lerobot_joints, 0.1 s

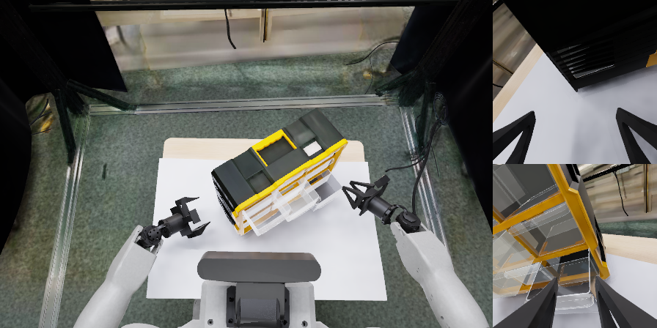R joints 23 -57 2 107 -67 -10 27, 493 -313 148, 68 69 -24, 57 -71 -43, 41. L joints -23 41 -7 -117 -2 7 36, 425 183 80, 54 -68 -50, -84 -41 -35, 89. Camera 73 7 1280, 40 2 -91, 1 -100 -1
{"right_j1.pos": 23.0, "right_j2.pos": -56.7, "right_j3.pos": 1.6, "right_j4.pos": 107.2, "right_j5.pos": -67.3, "right_j6.pos": -10.1, "right_j7.pos": 27.5, "right_grip.pos": 45, "left_j1.pos": -23.2, "left_j2.pos": 41.4, "left_j3.pos": -6.9, "left_j4.pos": -117.3, "left_j5.pos": -1.9, "left_j6.pos": 7.3, "left_j7.pos": 35.7, "left_grip.pos": 99}

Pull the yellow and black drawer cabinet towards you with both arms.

{"right_j1.pos": 20.6, "right_j2.pos": -57.7, "right_j3.pos": 3.3, "right_j4.pos": 106.9, "right_j5.pos": -60.6, "right_j6.pos": -6.8, "right_j7.pos": 26.2, "right_grip.pos": 45, "left_j1.pos": -21.1, "left_j2.pos": 40.1, "left_j3.pos": -6.9, "left_j4.pos": -113.5, "left_j5.pos": 5.1, "left_j6.pos": 4.8, "left_j7.pos": 40.6, "left_grip.pos": 99}
